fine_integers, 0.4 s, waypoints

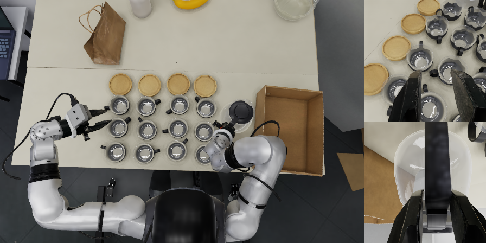R 272 -148 99, 49 -37 -79, 60 80 0, 20. L 274 248 212, 41 -72 -56, -87 -49 1, 26. Camera 142 1 896, 18 2 -98, 3 -100 -1
27180,-14836,9934,7833,23757,-2710,1957,27373,24799,21196,20896,-12147,11076,2629

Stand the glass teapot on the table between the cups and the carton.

27216,-14907,9940,7829,23779,-2789,4216,27364,24786,21206,20900,-12151,11078,2676
